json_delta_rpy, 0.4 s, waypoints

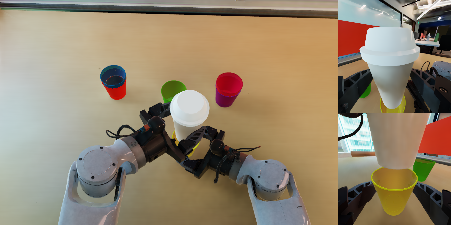R 438 19 44, 49 84 -21, 86 -51 0, 77. L 440 6 185, 63 -75 -21, -77 -64 0, 72. Camera 102 48 813, 49 2 -87, 3 -100 0

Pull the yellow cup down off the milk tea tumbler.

{"right": {"position": {"x": -2.6, "y": -4.0, "z": 1.7}, "rotation": {"roll": 0.0, "pitch": 0.1, "yaw": 0.0}, "grip": 1.00}, "left": {"position": {"x": 7.1, "y": 1.6, "z": -0.1}, "rotation": {"roll": -0.1, "pitch": 0.0, "yaw": 0.0}, "grip": 0.39}}
